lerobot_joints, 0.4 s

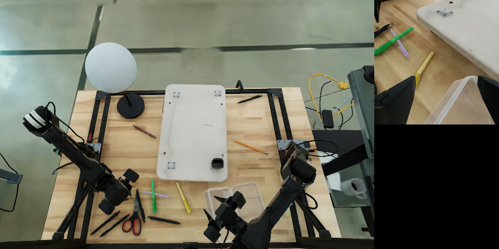R joints 50 129 107 -75 59 94, -221 -79 146, 60 62 -51, 73 -68 5, 57. L joints -43 78 33 -27 -3 172, -172 265 34, -18 -27 -95, -82 57 0, 13. Camera -315 0 1023, 44 1 -90, -1 -100 -1
{"right_j1.pos": 50.0, "right_j2.pos": 128.7, "right_j3.pos": 106.8, "right_j4.pos": -74.9, "right_j5.pos": 59.0, "right_j6.pos": 94.3, "right_grip.pos": 72, "left_j1.pos": -42.9, "left_j2.pos": 78.0, "left_j3.pos": 33.3, "left_j4.pos": -26.6, "left_j5.pos": -2.7, "left_j6.pos": 171.8, "left_grip.pos": 16}

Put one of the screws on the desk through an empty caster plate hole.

{"right_j1.pos": 50.0, "right_j2.pos": 128.7, "right_j3.pos": 106.8, "right_j4.pos": -74.9, "right_j5.pos": 59.0, "right_j6.pos": 94.3, "right_grip.pos": 72, "left_j1.pos": -42.4, "left_j2.pos": 79.7, "left_j3.pos": 32.2, "left_j4.pos": -24.0, "left_j5.pos": -2.4, "left_j6.pos": 172.4, "left_grip.pos": 15}
